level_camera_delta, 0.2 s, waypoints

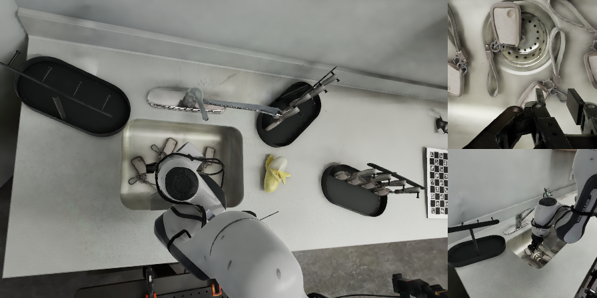R 157 919 105, 8 97 22, -99 9 -4, 31. Camera 1018, 35 92 17, 93 -36 0

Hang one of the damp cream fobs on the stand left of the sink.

R489546511502500502501
